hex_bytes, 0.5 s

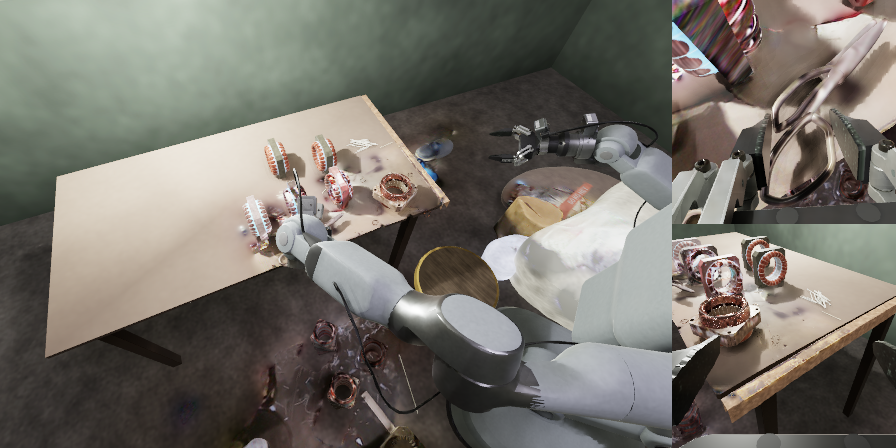R 454 654 698, -92 28 26, 27 0 96, 100. L -53 786 476, 3 85 53, 100 0 -5, 40. Camera 825, 0 84 54, 100 0 0

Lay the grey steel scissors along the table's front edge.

8008008008008008000007FE8037F27EB7F9811FFF
